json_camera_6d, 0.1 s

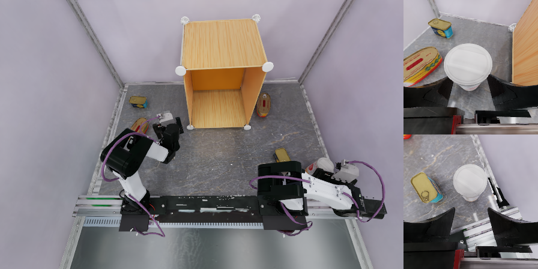R 506 195 755, 30 -41 86, 94 28 -19, 83. L -178 -47 952, -29 -68 68, 95 -29 13, 83. Camera 857, -3 -49 -87
{"right": {"position": [0.506, 0.195, 0.755], "rotation": [0.162, -0.870, -0.467, 0.941, 0.279, -0.194], "gripper": 0.083}, "left": {"position": [-0.178, -0.047, 0.952], "rotation": [-0.109, -0.679, -0.726, 0.950, -0.287, 0.126], "gripper": 0.083}}

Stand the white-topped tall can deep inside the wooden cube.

{"right": {"position": [0.506, 0.195, 0.755], "rotation": [0.162, -0.870, -0.467, 0.941, 0.279, -0.194], "gripper": 0.084}, "left": {"position": [-0.177, -0.047, 0.952], "rotation": [-0.109, -0.679, -0.726, 0.950, -0.286, 0.126], "gripper": 0.080}}
